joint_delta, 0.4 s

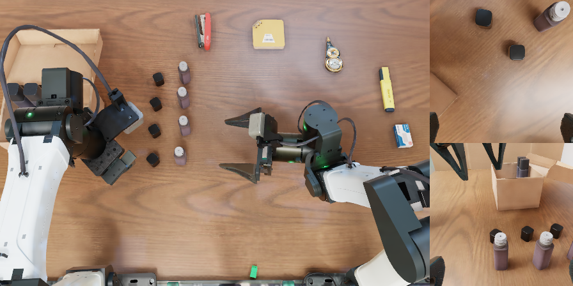R joints 20 101 30 53 -63 -16, 280 5 135, 12 98 -14, 99 -12 -1, 90. L joints 1 80 63 -63 14 47, 267 227 147, 20 -22 -96, -71 -70 1, 90. Camera 22 30 886, 33 0 -95, 0 -100 0

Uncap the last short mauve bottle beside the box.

R500499500500500500501 L500500503500500500501
